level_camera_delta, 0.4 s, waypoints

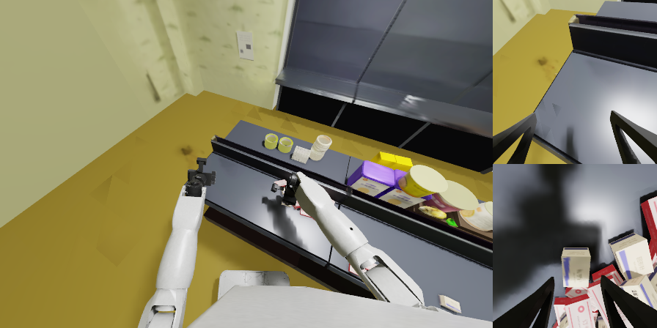R 236 843 351, 0 100 -2, 33 2 94, 55. L -226 718 452, -6 61 79, 99 14 -3, 89. Base. Camera 896, 0 82 58, 100 0 0

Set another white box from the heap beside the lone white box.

R498505498499500500499 L500500500500500500499 B500500500
